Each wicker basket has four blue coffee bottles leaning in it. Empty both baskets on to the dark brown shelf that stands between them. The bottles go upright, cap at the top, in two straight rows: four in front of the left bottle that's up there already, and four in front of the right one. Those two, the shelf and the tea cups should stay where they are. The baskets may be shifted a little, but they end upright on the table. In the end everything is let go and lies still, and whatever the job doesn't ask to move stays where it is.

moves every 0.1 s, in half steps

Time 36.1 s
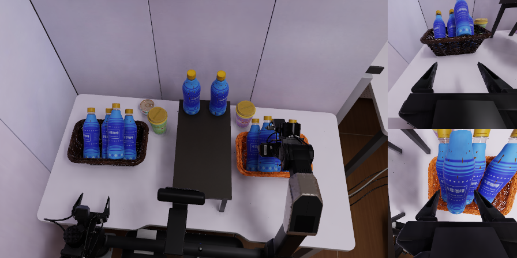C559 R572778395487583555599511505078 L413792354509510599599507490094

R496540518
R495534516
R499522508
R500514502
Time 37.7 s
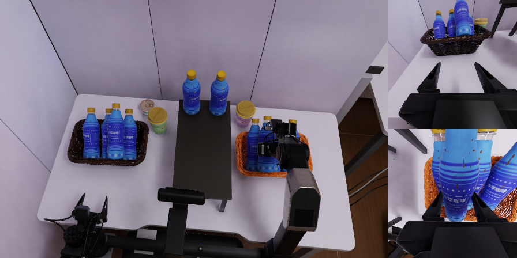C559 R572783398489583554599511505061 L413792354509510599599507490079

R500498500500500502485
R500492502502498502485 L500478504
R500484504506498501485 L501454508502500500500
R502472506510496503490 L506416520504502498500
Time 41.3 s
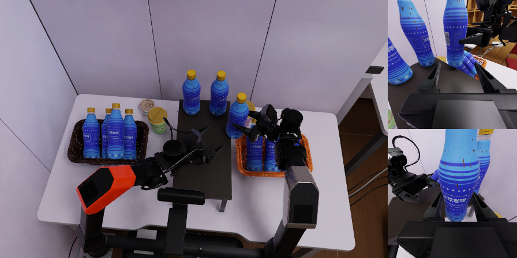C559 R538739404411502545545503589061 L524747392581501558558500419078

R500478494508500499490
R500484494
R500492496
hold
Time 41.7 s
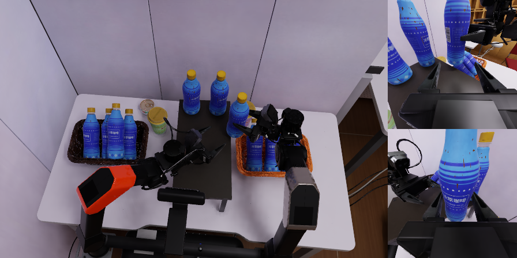C559 R538737404411501545545501589061 L524747392581501558558500419078

hold
hold
L517500511
L532500521
L553506538
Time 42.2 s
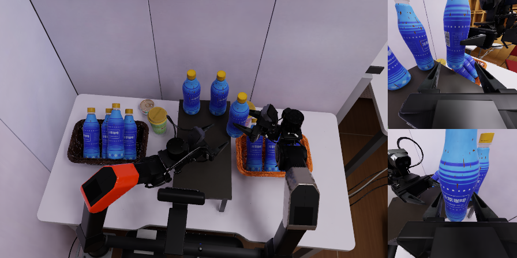C559 R538737404411501545545500589061 L526745393581499558558500419078

L566512547
L564516545
L556518542
L539514533
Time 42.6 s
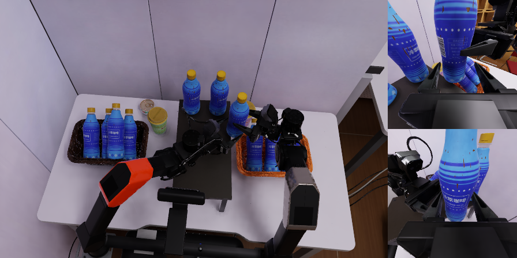C559 R538737404411501545545500589061 L539746401582500558558500418078

L528510526
L513508515
L503504510
L499504506
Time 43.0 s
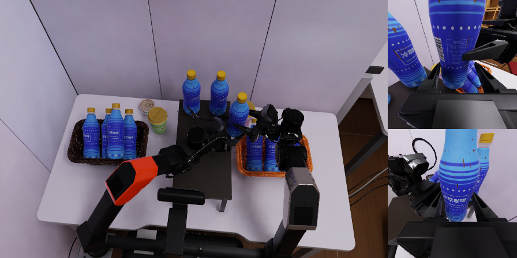C559 R538737404411501545545500589061 L542747403582500558558500418078

L496500504
L498502504
L498502504
L498500504
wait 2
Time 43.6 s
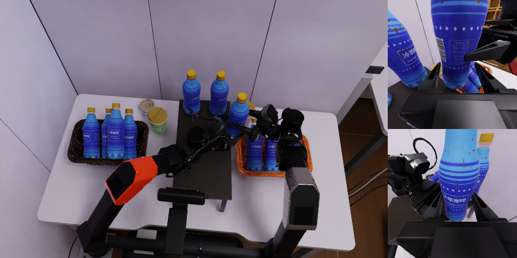C559 R538737404411501545545500589061 L542747403581500558558500419078

hold
hold
L496500502498500500465
L495500506498500500465
L498500502500502500479
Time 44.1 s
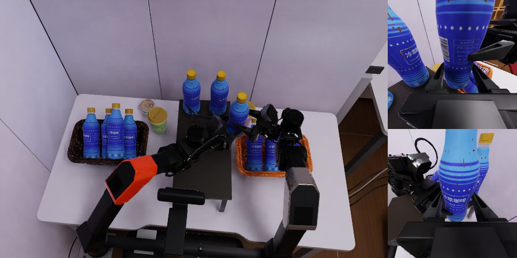C559 R538737404411501546546500589061 L541747404581500558558499419061

L500500498500500500484
L502498496500500500484
L502498498500502500484
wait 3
R500500500500498502522
R500498500500498502522
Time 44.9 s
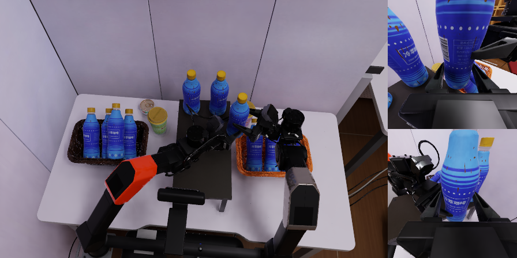C559 R538735403410499544544497590073 L542750404582504557557500418060

R500506504496502500515 L498498500
R500518506492502501500 L494472500505498494490
R500514506494502500500 L471460510505496492490
R500512506 L450464520505494492490
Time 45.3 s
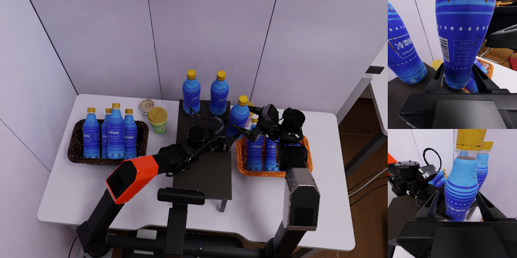C559 R538734403411499545545497589081 L540751405582505558558500418060

R500510504 L425472536505492494490
R500506502 L413476543504490496490
R500504502 L433488534504488496490
L455496520506486496490
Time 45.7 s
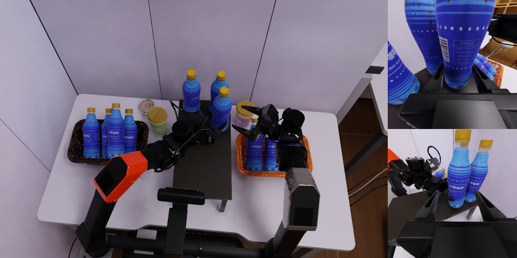C559 R538735403411499545545498589081 L528751413578503563563500422060

L484506505504492498490
L500512498
L504502498
L502496498
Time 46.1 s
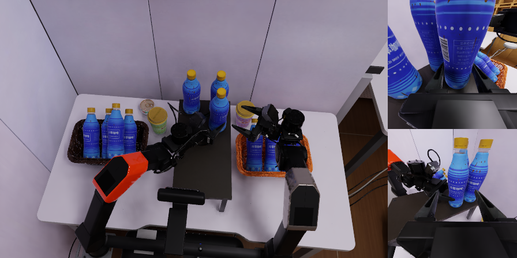C559 R538735403411499545545498589081 L526753413576502565565500424060

L502494496
L500494498
L502492498
L502492498
L500492498
L500494498
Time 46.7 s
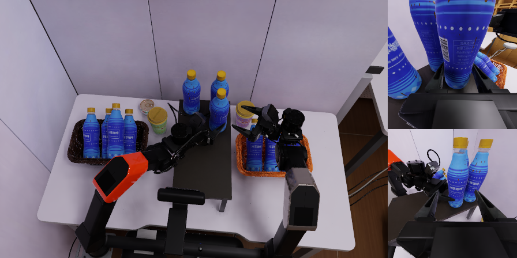C559 R538735403411499545545498589081 L526753413576502565565500424060

L500494500
L500496500
hold
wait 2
L500498500500500498514
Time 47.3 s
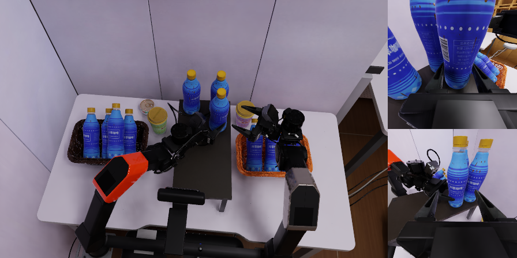C559 R538735403411499545545498589081 L526752413576501565565500424062

L500498500500500498514
L500500498500500500510
L504536502493500509500
L506546503493500511500
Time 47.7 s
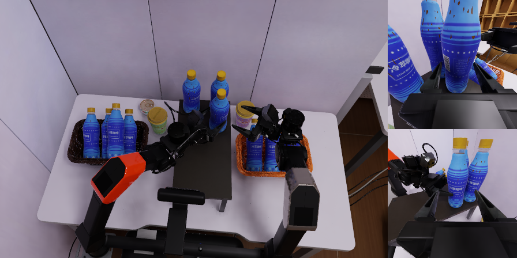C559 R538735403411499545545498589081 L525747413576496565565500424073

R500498500 L504536504495500508500
R504508506498506494500 L485518487
R511516509495514490500 L468502473
R521522512491524483500 L434490453498498502500
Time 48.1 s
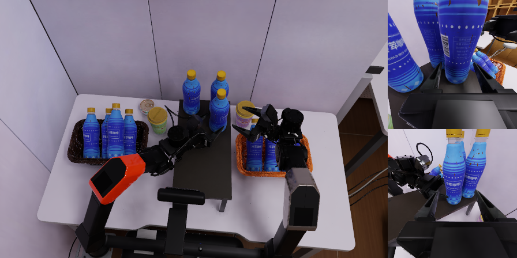C559 R540740406415506552552500585081 L522753410575502566566500425073

R531528515488532475500 L407474442498494502500
R543528510484538473500 L378474456491480511500
R549530506482540473500 L361474473485470517500
R554530498480540476500 L356478486480464522500
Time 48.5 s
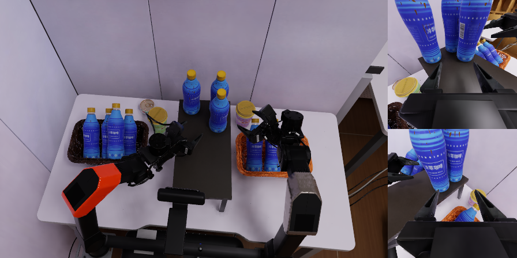C559 R549749409436530570574500568081 L500753403564517575576502435073

R557530491478540476500 L353482496476460522500
R561530483476540478500 L357482492474462520500
R562530477474540480500 L358480486473462518500
R564530469473540484500 L360478478471462514500
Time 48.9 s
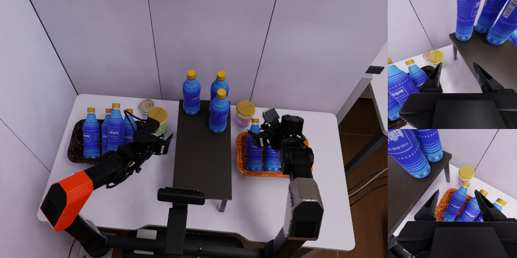C559 R560757406461551577589498546081 L476754401540541582589504455073

R563530463471540486500 L361480471471462512500
R560530455471540488500 L362482463471462510500
R556532451469540491500 L366484459469464509500
R548532450471538492500 L378490458470466506500
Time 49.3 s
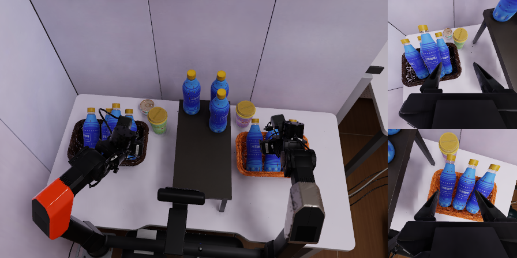C559 R574766396492573568599497515081 L446753393511565575598505481073

R542530452473534494500 L388496461470466504500
R531532459478528498500 L411512473474472502500
R523534468480522500500 L429522488482478501500
R515532487488514501500 L458530501490486501500
